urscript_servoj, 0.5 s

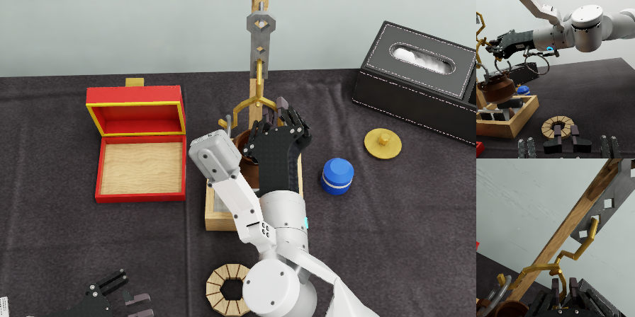R joints 35 19 -64 -91 16 30 -54, 586 -33 217, 100 1 2, 0 -81 59, 14. L joints -34 58 82 -76 -59 -55 -43, 358 136 90, 28 -96 3, -95 -28 -14, 13. Camera 89 13 838, 56 0 -83, 1 -100 0
servoj([0.6169, 0.3322, -1.1093, -1.5854, 0.2747, 0.5187, -0.9348]) # right
rq_move(204) # right
servoj([-0.6020, 1.0144, 1.4350, -1.3350, -1.0295, -0.9608, -0.7540]) # left
rq_move(209) # left

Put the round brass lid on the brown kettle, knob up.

servoj([0.5363, 0.3791, -1.1245, -1.7218, 0.2681, 0.5721, -1.0010]) # right
rq_move(200) # right
rq_move(210) # left
